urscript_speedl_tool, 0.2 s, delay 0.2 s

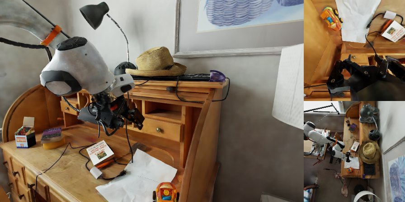R -77 208 545, 32 79 52, -85 0 53, 89. Camera 464, 0 20 98, 100 0 0

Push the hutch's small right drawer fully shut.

speedl(in_tool([0.000, 0.000, 0.000, 0.00, 0.00, 0.00]), a=5)
rq_move(1)
